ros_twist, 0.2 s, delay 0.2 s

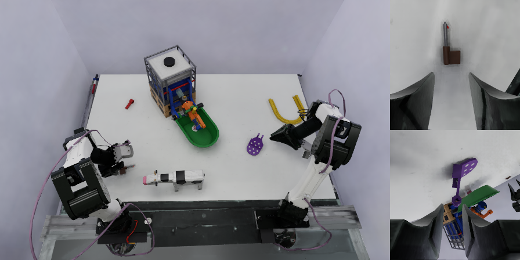R 333 -325 75, -8 59 -80, -76 48 43, 25. L 215 356 54, 14 -47 -87, -95 -30 1, 49. Camera -169 60 981, 52 -3 -86, -3 -100 2

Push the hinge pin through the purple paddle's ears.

right_twist: {linear: {x: -0.001, y: -0.006, z: 0.002}, angular: {x: 0.01, y: 0.00, z: -0.02}}
right_gripper: {position: 0.025}
left_twist: {linear: {x: 0.000, y: 0.000, z: 0.000}, angular: {x: 0.00, y: 0.00, z: 0.00}}
left_gripper: {position: 0.050}
